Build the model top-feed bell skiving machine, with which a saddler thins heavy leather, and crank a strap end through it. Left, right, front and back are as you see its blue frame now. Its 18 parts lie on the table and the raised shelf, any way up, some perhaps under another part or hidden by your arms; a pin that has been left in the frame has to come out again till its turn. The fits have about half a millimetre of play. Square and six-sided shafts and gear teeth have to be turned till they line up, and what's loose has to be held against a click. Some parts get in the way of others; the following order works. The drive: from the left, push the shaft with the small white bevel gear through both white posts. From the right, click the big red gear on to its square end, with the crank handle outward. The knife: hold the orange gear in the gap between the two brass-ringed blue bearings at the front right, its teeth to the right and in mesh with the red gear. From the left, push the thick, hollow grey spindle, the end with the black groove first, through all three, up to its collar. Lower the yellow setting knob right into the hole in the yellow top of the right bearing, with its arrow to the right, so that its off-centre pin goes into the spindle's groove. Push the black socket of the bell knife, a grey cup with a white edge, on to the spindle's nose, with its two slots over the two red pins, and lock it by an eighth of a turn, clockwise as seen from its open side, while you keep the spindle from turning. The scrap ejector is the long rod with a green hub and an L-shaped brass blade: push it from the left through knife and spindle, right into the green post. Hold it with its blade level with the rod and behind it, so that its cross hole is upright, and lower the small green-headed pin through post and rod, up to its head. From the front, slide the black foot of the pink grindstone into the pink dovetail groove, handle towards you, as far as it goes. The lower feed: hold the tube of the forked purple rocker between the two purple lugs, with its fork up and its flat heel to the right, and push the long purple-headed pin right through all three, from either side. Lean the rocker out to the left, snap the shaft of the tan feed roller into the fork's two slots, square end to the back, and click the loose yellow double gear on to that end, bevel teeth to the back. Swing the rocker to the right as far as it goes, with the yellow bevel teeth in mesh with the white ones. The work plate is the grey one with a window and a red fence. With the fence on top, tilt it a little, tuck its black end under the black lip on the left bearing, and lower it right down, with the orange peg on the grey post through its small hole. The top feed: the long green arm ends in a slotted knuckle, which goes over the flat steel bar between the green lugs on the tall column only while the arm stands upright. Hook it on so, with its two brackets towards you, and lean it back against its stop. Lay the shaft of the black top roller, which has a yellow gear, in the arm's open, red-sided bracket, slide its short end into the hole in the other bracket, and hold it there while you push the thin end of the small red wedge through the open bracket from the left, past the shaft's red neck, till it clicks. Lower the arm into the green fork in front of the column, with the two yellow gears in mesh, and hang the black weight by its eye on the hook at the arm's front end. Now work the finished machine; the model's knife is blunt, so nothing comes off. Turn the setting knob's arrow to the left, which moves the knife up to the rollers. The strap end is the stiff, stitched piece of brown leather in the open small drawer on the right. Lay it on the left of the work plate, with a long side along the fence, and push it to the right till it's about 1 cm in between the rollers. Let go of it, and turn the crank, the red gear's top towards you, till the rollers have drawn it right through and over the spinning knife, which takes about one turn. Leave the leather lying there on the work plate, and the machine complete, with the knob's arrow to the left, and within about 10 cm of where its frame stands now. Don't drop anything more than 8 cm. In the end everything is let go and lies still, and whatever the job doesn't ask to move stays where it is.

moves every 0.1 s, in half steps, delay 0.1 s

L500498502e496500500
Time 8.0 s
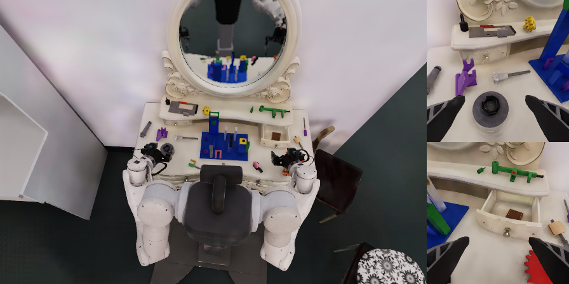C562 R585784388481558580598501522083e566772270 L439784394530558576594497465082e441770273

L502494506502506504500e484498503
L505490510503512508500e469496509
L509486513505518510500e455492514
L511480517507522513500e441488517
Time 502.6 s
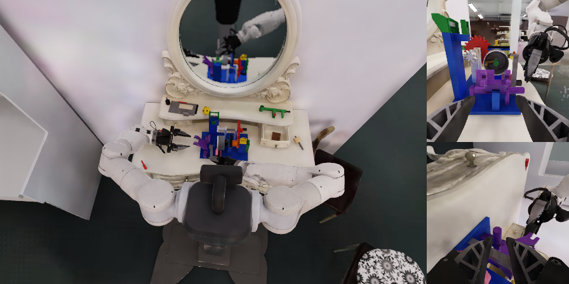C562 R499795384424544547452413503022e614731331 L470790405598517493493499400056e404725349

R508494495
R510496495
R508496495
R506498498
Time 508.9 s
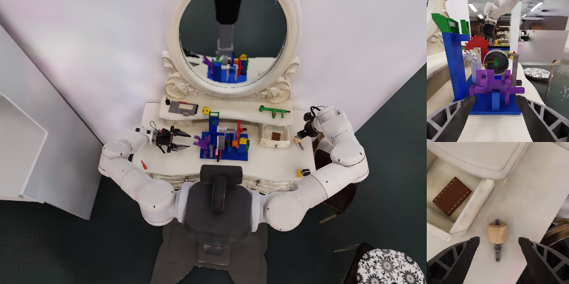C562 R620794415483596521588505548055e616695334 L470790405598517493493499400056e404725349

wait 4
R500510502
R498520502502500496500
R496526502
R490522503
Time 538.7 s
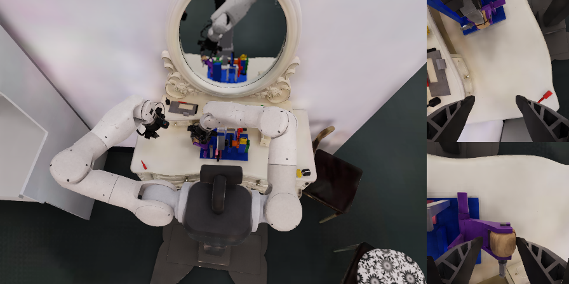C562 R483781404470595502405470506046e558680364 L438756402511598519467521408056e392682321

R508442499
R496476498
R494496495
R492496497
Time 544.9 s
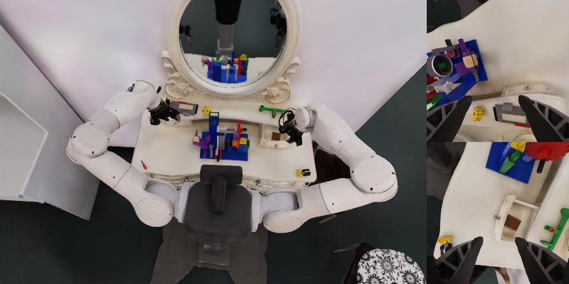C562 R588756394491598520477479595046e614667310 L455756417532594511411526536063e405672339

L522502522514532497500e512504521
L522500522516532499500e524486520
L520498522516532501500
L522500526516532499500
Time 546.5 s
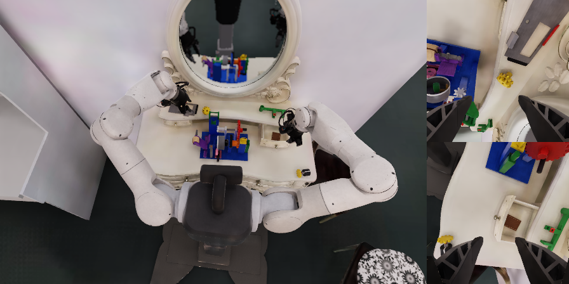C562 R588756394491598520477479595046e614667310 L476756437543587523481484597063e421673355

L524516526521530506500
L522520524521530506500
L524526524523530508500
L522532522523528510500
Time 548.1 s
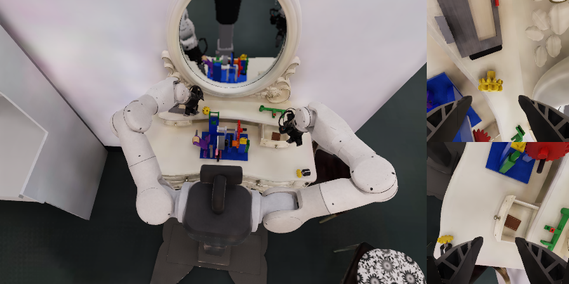C562 R588756394491598520477479595046e614667310 L486771447544584532531452582063e432678364

L500508502
L500506500
hold
hold
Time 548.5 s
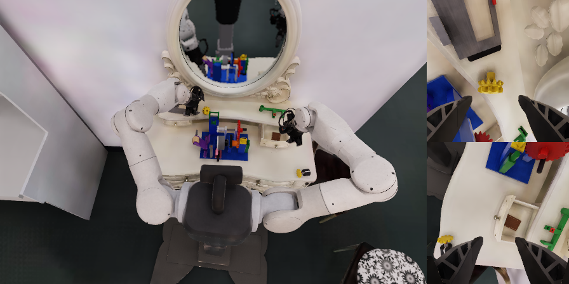C562 R588756394491598520477479595046e614667310 L486772447543584533533452581063e433679365

hold
L506522501
L512538501
L512542499
L506522501
L506516505
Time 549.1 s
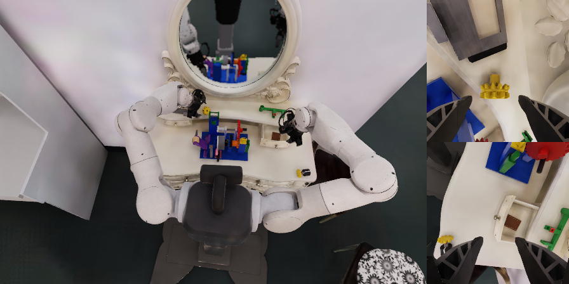C562 R588756394491598520477479595046e614667310 L488779447543584532533452581063e435682366

L507516507
L508518505
L504510504
L506508503
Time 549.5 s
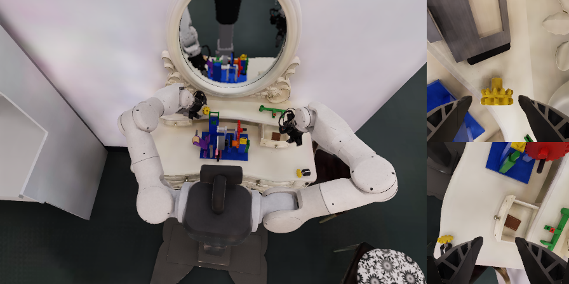C562 R588756394491598520477479595046e614667310 L490782448543584532533452581063e436684368

L506508505
L506508505
L504506506
L506506503
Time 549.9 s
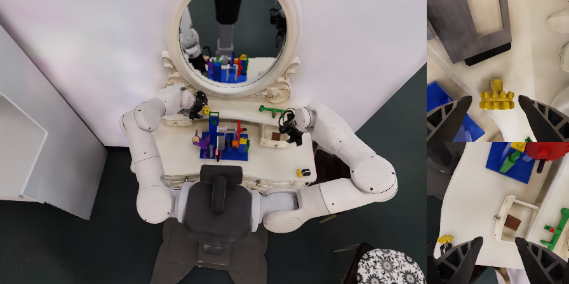C562 R588756394491598520477479595046e614667310 L490783449543584532533452581063e437686368

L506508503
L504504504
hold
L502498502500500498460
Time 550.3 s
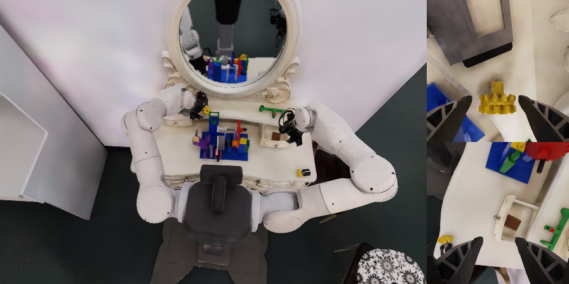C562 R588756394491598520477479595046e614667310 L491785449543584533533452581063e438687369

L504498500500500498460
L502498500500500500460
L502498500500500500460
L502498500500500500460
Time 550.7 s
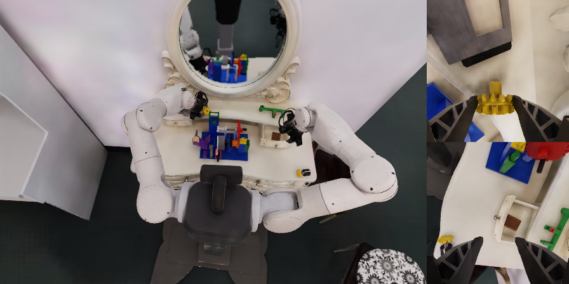C562 R588756394491598520477479595046e614667310 L491784449543584532533452581045e438687369

L500498500500500500460
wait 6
L500470500
L500442500
L502424504498490496490
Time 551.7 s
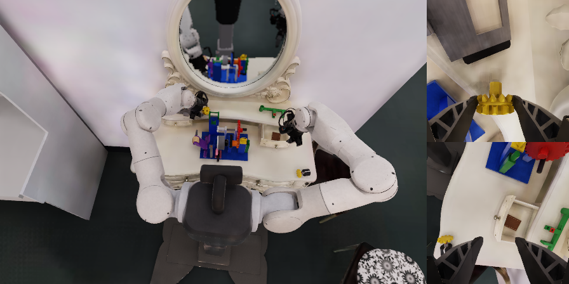C562 R588756394491598520477479595046e614667310 L491779449543584532533452581045e437684368

L502430502491480493490
L502444500487472489490
L500456500485468487490
L500472498485468487490
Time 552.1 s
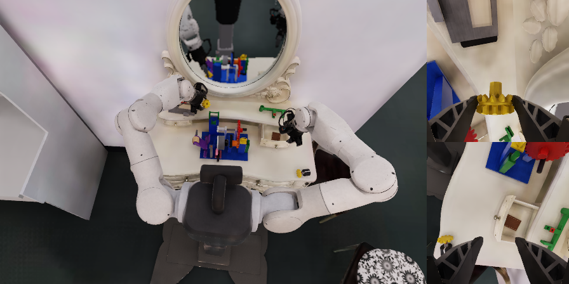C562 R588756394491598520477479595046e614667310 L491767449543584533514458590045e435678365

L500478500487468489490
L500486496485468489490e498490494
L500488498485468487490
L496496498485468489490
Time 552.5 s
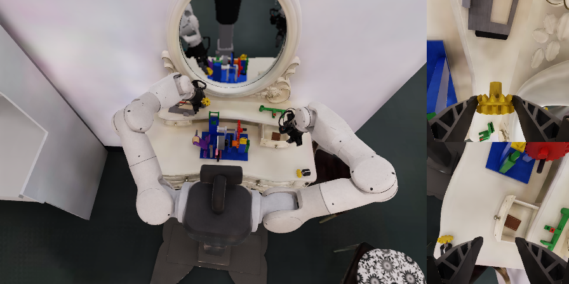C562 R588756394491598520477479595046e614667310 L491764449542584534488468594045e433677363

L498498498485468487490
L500498498487468487490
L500500498487468487490
L500502494485468487490
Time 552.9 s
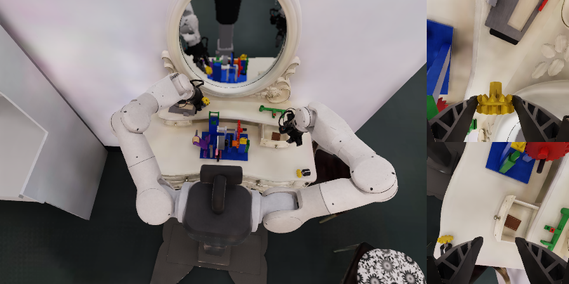C562 R588756394491598520477479595046e614667310 L491763449541584535464480591045e431677363

L500504494485468487490
L500504494485468489490
L500504494485468489490e496500498
L500502496485468487490
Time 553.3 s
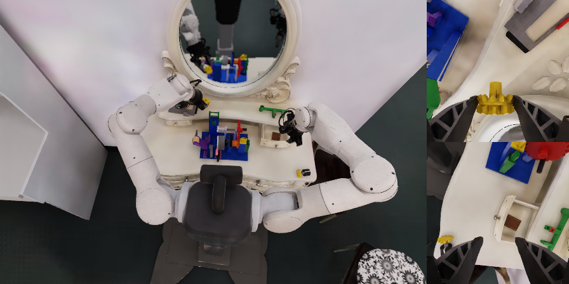C562 R588756394491598520477479595046e614667310 L491763448541584535444492583045e429678362

L496502496485466487490
L496500496485466487490
L497504492485468487490
L498504494487468487490
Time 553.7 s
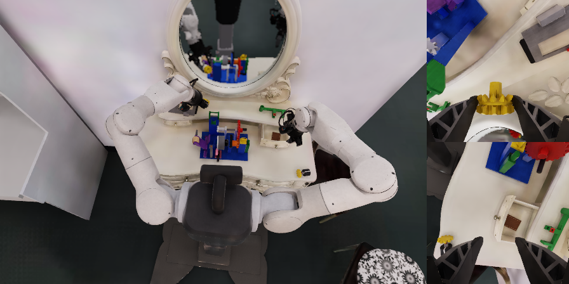C562 R588756394491598520477479595046e614667310 L490763447540584536423508564045e426678361

L497504492485468487490
L499504492485468487490
L498502494487468487490
L497504492487468487490
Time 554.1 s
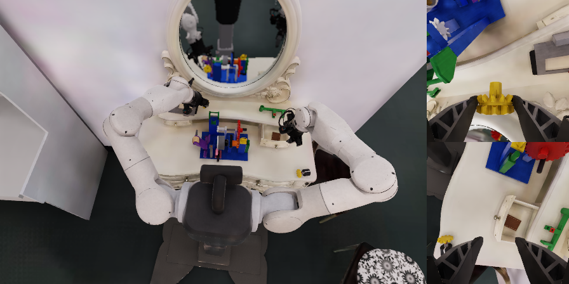C562 R588756394491598520477479595046e614667310 L490763446539584537412522542045e424679360

L497502492487468487490
L498500494487468487490
L498498494487468487490
L498500494487468487490
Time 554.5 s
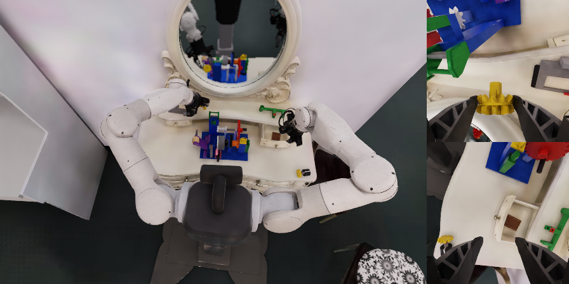C562 R588756394491598520477479595046e614667310 L489763444538584538408534518045e422679359

L498500494487468487490
L496500494487468487490
L498498494487468487490
L498500494487468487490
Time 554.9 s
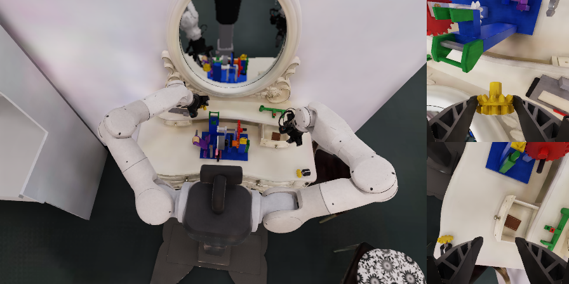C562 R588756394491598520477479595046e614667310 L488763443537585538410543492045e420680358

L498500494487468485490
L495500492487466485490
L495500492487466487490
L497502490487468487490
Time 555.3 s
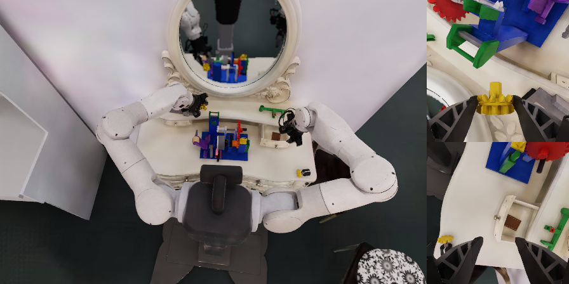C562 R588756394491598520477479595046e614667310 L488763442537584539420550466045e418680357

L497500492489468485490
L495500490487468485490
L495502490487468485490
L497504490487468485490
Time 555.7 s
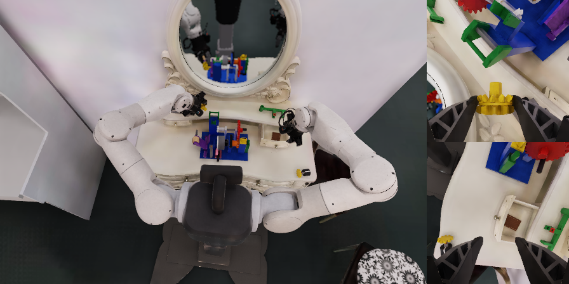C562 R588756394491598520477479595046e614667310 L487763441537584540435554447045e416681356

L497506488487468485490
L497504490487468485490
L497502490487468485490
L497502490487468485490
